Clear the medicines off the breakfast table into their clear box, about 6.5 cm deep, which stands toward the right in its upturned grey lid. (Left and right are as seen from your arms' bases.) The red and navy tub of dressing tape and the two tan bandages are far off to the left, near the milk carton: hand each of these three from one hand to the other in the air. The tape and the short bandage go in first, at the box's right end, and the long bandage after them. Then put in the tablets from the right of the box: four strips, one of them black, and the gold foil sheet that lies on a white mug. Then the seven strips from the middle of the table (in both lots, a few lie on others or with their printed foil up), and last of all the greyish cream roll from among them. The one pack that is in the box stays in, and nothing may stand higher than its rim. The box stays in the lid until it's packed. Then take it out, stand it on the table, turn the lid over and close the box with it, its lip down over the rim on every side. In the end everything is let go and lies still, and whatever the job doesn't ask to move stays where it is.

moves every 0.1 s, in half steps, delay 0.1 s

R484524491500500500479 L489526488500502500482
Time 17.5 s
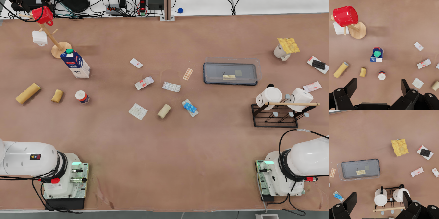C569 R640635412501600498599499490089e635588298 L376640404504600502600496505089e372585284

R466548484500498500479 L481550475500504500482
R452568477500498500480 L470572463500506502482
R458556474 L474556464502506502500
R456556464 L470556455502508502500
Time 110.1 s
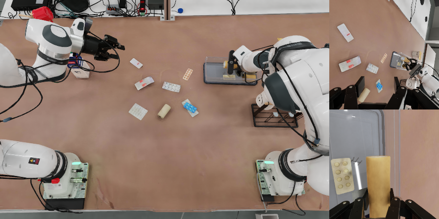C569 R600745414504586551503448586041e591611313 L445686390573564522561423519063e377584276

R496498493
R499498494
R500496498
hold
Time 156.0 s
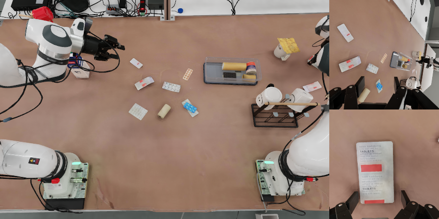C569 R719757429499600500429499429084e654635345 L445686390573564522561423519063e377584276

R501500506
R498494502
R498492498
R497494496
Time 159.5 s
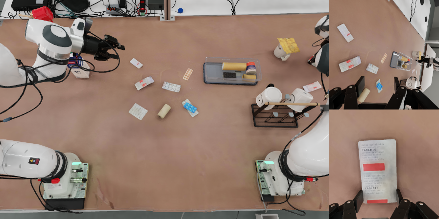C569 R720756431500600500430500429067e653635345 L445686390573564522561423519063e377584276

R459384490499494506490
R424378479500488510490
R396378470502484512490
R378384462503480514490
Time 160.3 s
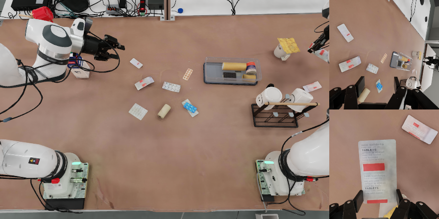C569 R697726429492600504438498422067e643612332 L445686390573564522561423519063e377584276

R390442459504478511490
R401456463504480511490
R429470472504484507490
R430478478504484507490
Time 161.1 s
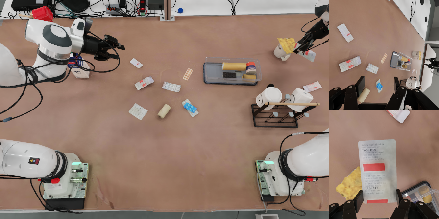C569 R668717420481598504450493413067e637598319 L445686390573564522561423519063e377584276

R422484489509486506490
R414484487510484508490
R429484492509486506490
R425484493510486508490
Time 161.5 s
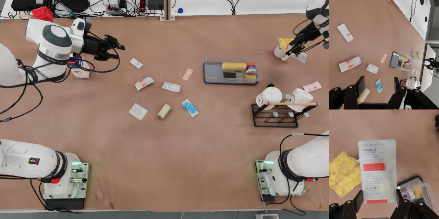C569 R656717418478598503456493411067e635596315 L445686390573564522561423519063e377584276

R421482494510486508490
R409484492510486510490
R424484497510490510490
R420482498510490510490
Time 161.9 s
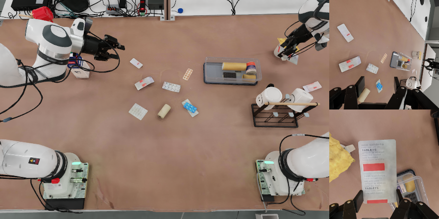C569 R645717415475597503462493408067e634594311 L445686390573564522561423519063e377584276

R418482496513488512490
R409482496513486512490
R426482497510490510490
R422482498510490510490
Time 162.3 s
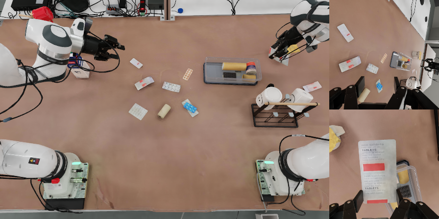C569 R633717413472596503467493406067e632592308 L445686390573564522561423519063e377584276

R418480496511490512490
R407482497513488512490
R424482499510490510490
R422482498510490510490
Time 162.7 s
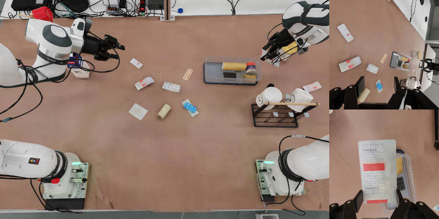C569 R621717410468595503472493404067e631591306 L445686390573564522561423519063e377584276

R418480498510488510490
R410480498511488512490
R429480500510490510490
R427480501510490510490
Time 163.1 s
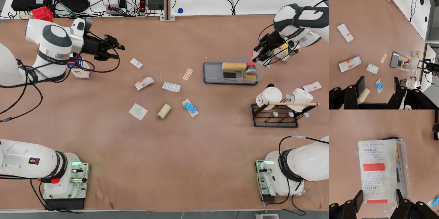C569 R609717408465594502477494403067e629591305 L445686390573564522561423519063e377584276

R422480500511490512490
R424480499511490512490
R418482498511490512490
R414482497510488510490
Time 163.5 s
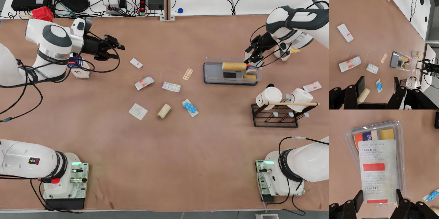C569 R598717406461592502482494402067e628591304 L445686390573564522561423519063e377584276

R418484498510490510490
R425486501510490510490
R440496504510492510490
R455508507510494508490
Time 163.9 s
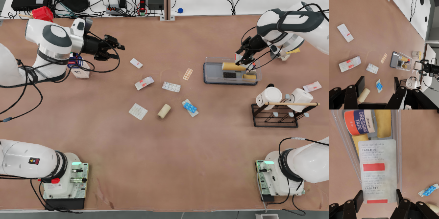C569 R588717403458591501487496401067e626591303 L445686390573564522561423519063e377584276

R472528512507496507490
R483546516507498505490
R488558519507498505490
R490564522505500503490
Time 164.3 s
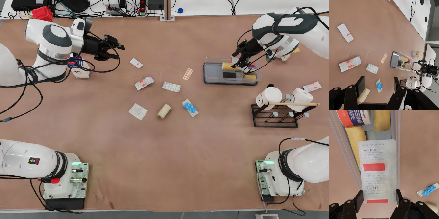C569 R583721401456590502489497401067e624591304 L445686390573564522561423519063e377584276

R490564520
R490560520
R490540522505500503490
R490532522507498505490
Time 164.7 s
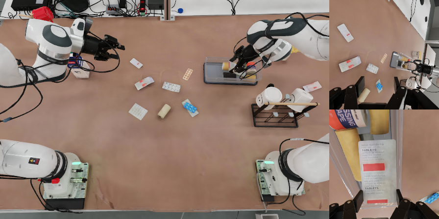C569 R583731400457590502489497401067e622594309 L445686390573564522561423519063e377584276

R490524522507500505490
R490522522507500505490
R492518522505500505490
R492516522505500505490
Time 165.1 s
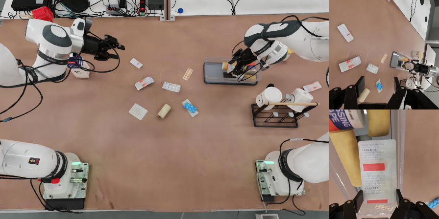C569 R583735400457590502490497401067e621596312 L445686390573564522561423519063e377584276

R493516524505500505490
R493516524505500505490
R491518524505500505490
R491518524505500505490
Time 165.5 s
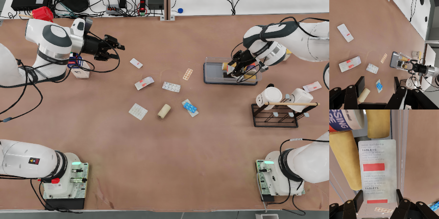C569 R583738399457590502490498401067e620597313 L445686390573564522561423519063e377584276

R491512524503500505490
R491506526503500505490
R489502527503500505490
R490500529503500505490
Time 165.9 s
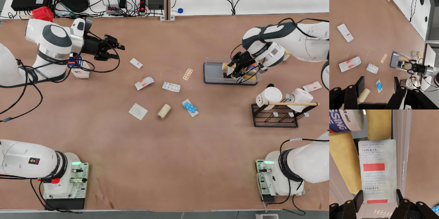C569 R583740399457590502490498401067e620597314 L445686390573564522561423519063e377584276

R490498529505500505490
R491500526505500505490
R494500522
R497502515
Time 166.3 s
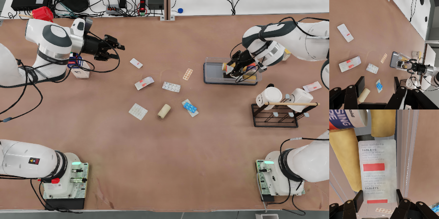C569 R582740401455589503490499401067e620598315 L445686390573564522561423519063e377584276

R497500507
R499498504
hold
hold
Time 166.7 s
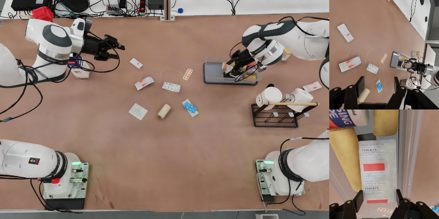C569 R582741402455589504490499401067e620599317 L445686390573564522561423519063e377584276

hold
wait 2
R500498498500500500514
R500498498500500500508
R500498498500500500508
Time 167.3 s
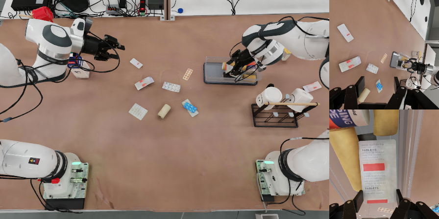C569 R582740403455589504490500401069e620599317 L445686390573564522561423519063e377584276

hold
R499498496
R499500494
R499500494
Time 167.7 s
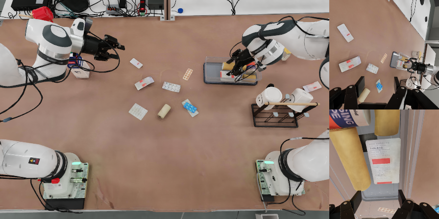C569 R582740403455589504490500401074e620599317 L445686390573564522561423519063e377584276

R499500494
R499500494
R499500494
R499500494
R499500494
R499500494
R501500496
R502460502
R502422508
R524398505500498498500
R545384499499498494500
